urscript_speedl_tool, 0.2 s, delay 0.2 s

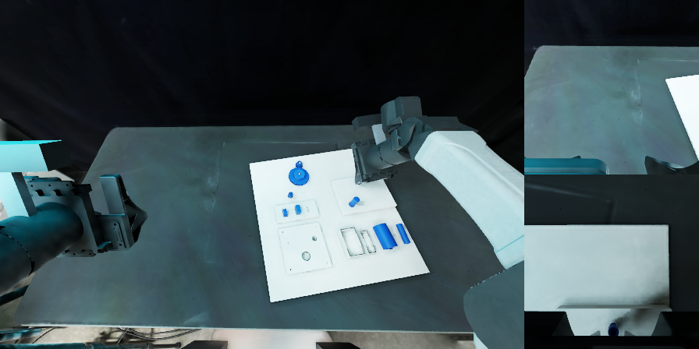R 269 505 276, -5 93 36, 99 0 16, 28. L -243 319 109, -1 67 75, 100 1 1, 74. Camera 552, -2 86 51, 100 2 0

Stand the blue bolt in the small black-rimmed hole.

speedl(in_tool([-0.008, 0.000, 0.020, 0.00, 0.02, 0.00]), a=5) # right
rq_move(161) # right
speedl(in_tool([0.000, 0.000, 0.000, 0.00, 0.00, 0.00]), a=5) # left
rq_move(0) # left
